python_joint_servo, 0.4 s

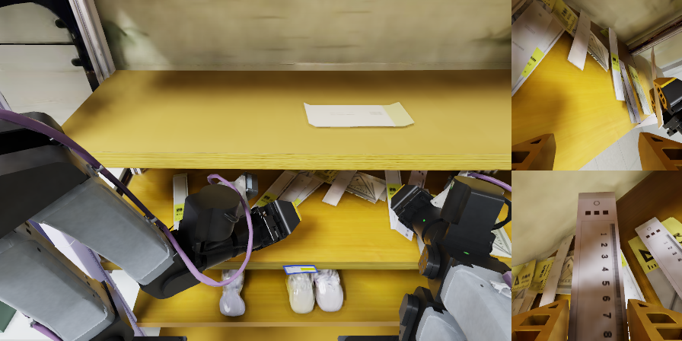R joints -23 33 3 7 -12 28, 250 -299 95, 91 -16 -39, -35 -79 -50, 34. L joints -52 83 10 56 -1 -56, 215 -44 91, 60 -75 -29, -29 -54 79, 51. Camera -155 6 526, 76 1 -65, 0 -100 -1
right.servo_j([-0.407, 0.582, 0.056, 0.114, -0.211, 0.483])
right.gripper.move(0.034)
left.servo_j([-0.912, 1.448, 0.181, 0.976, -0.017, -0.982])
left.gripper.move(0.051)

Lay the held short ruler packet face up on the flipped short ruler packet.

right.servo_j([-0.729, 0.880, 0.066, 0.346, -0.509, -0.043])
right.gripper.move(0.024)
left.servo_j([-0.946, 1.464, 0.202, 0.928, -0.166, -0.624])
left.gripper.move(0.050)
